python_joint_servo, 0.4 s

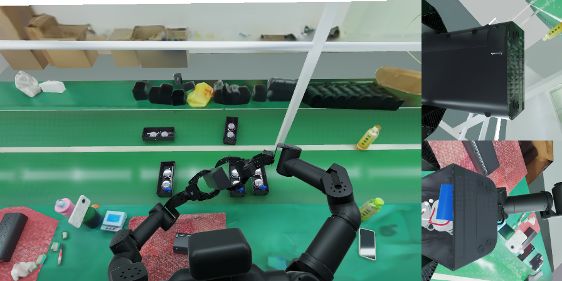R joints 75 -131 -56 -83 -43 -40 43, 471 -43 319, -7 83 -55, 72 42 55, 108. L joints -40 27 -64 -61 -161 61 14, 486 -43 293, 28 -89 36, 71 45 54, 89. Camera -59 16 1244, 63 -4 -77, -7 -100 -1
right.servo_j([1.307, -2.294, -0.983, -1.456, -0.748, -0.692, 0.756])
right.gripper.move(0.108)
left.servo_j([-0.693, 0.472, -1.113, -1.067, -2.803, 1.070, 0.242])
left.gripper.move(0.089)

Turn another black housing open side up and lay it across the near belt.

right.servo_j([1.315, -2.308, -0.982, -1.456, -0.739, -0.684, 0.740])
left.gripper.move(0.049)
